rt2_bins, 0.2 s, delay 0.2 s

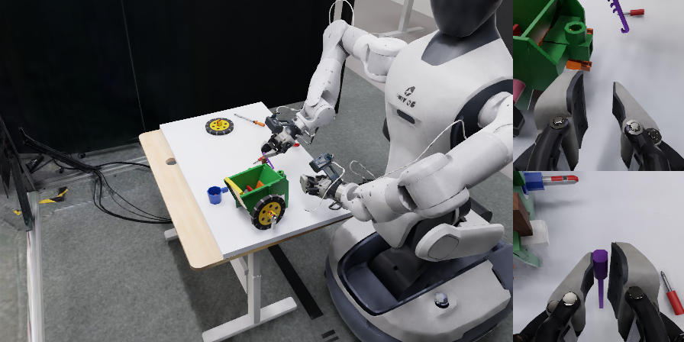R 372 -342 109, 83 -3 -55, -1 -100 5, 11. L 322 -153 121, 33 -92 -22, -94 -34 2, 19. Camera 880 695 971, -32 -71 -63, -91 41 0

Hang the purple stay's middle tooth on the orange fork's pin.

0 122 139 129 133 100 132 255 128 128 128 128 128 128 218
